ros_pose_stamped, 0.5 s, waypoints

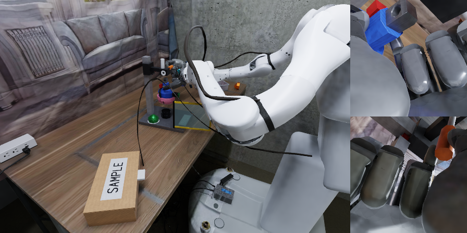R 613 -20 275, -18 98 0, -98 -18 1, 15, tips -39 -149 233, -38 -174 233, -13 -140 136, 7 -140 130, 21 -146 122. L 591 70 206, 96 18 -21, 19 -98 -1, 29, tips -60 151 219, -59 188 219, -25 149 130, -6 151 126, 10 156 118. Camera 98 807 546, 44 -74 -51, -86 -51 0
right_pose: {position: {x: 0.6125, y: -0.0200, z: 0.2747}, orientation: {x: -0.542, y: 0.454, z: 0.546, w: 0.450}}
right_gripper: {position: 0.0150}
right_thumb: {thumb_x: -0.0388, thumb_y: -0.1485, thumb_z: 0.2331}
right_index: {index_x: -0.0380, index_y: -0.1744, index_z: 0.2333}
right_middle: {middle_x: -0.0134, middle_y: -0.1405, middle_z: 0.1362}
right_ring: {ring_x: 0.0068, ring_y: -0.1401, ring_z: 0.1303}
right_little: {little_x: 0.0207, little_y: -0.1463, little_z: 0.1220}
left_pose: {position: {x: 0.5914, y: 0.0697, z: 0.2056}, orientation: {x: -0.773, y: -0.070, z: -0.627, w: 0.061}}
left_gripper: {position: 0.0289}
left_thumb: {thumb_x: -0.0597, thumb_y: 0.1506, thumb_z: 0.2190}
left_index: {index_x: -0.0594, index_y: 0.1884, index_z: 0.2191}
left_middle: {middle_x: -0.0249, middle_y: 0.1492, middle_z: 0.1304}
left_ring: {ring_x: -0.0057, ring_y: 0.1507, ring_z: 0.1256}
left_little: {little_x: 0.0102, little_y: 0.1562, little_z: 0.1183}

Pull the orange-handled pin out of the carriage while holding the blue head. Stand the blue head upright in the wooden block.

right_pose: {position: {x: 0.6093, y: -0.0173, z: 0.2733}, orientation: {x: -0.547, y: 0.450, z: 0.547, w: 0.447}}
right_gripper: {position: 0.0000}
right_thumb: {thumb_x: -0.0387, thumb_y: -0.1486, thumb_z: 0.2330}
right_index: {index_x: -0.0379, index_y: -0.1743, index_z: 0.2333}
left_pose: {position: {x: 0.5932, y: 0.0717, z: 0.2067}, orientation: {x: -0.776, y: -0.070, z: -0.624, w: 0.062}}
left_gripper: {position: 0.0000}
left_thumb: {thumb_x: -0.0596, thumb_y: 0.1506, thumb_z: 0.2190}
left_index: {index_x: -0.0594, index_y: 0.1882, index_z: 0.2191}
